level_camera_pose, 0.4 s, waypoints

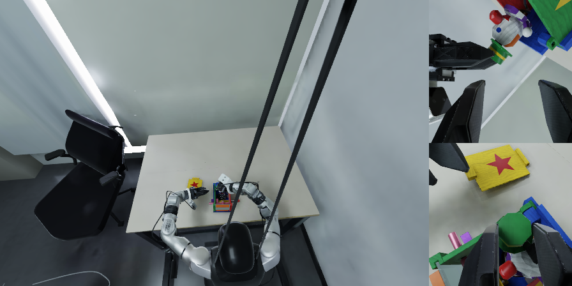R 13 926 450, -64 66 39, 53 1 85, 23. L -68 926 432, 89 26 37, -45 64 62, 41. Camera 1094, -1 76 65, 100 2 0
R503731362436566539553501585023 L483731358589526537455564562041

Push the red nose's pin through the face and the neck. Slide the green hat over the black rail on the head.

R504732364436566540554501584019 L483731358589526537456564562040
